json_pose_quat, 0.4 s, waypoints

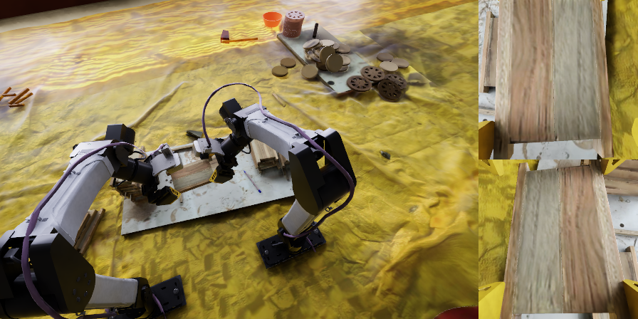R 271 -59 152, 2 73 -68, 100 0 3, 78. L 265 57 157, -1 -58 -81, -100 0 0, 94. Camera -114 -28 740, 53 -18 -83, -36 -93 -3
{"right": {"position": [0.271, -0.059, 0.152], "rotation": [0.271, -0.646, -0.652, -0.290], "gripper": 0.078}, "left": {"position": [0.265, 0.057, 0.157], "rotation": [0.218, 0.673, -0.674, 0.214], "gripper": 0.094}}

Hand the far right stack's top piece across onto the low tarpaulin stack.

{"right": {"position": [0.268, -0.059, 0.151], "rotation": [0.275, -0.649, -0.650, -0.284], "gripper": 0.037}, "left": {"position": [0.267, 0.050, 0.146], "rotation": [0.216, 0.670, -0.675, 0.221]}}
